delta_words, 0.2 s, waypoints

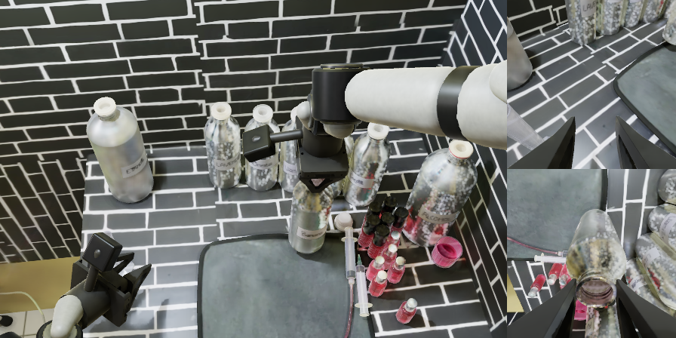R 94 684 448, 0 100 -2, -4 2 100, 33. L -187 800 358, 50 45 74, 83 0 -56, 33. Camera 904, 0 83 56, 100 0 0

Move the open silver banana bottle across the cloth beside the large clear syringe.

R left 1 up 1 near 33 ccw 8 close 14 L right 55 up 2 away 15 cw 7 close 1
